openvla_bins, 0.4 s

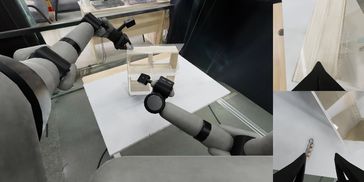R 109 15 643, 4 24 97, 51 -84 19, 44. L -26 -218 685, 69 32 64, 27 71 -65, 0. Base. Camera 606, 0 -69 -72

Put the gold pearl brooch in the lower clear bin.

146 146 141 88 137 170 131 128 128 128 129 128 129 0 128 128 128
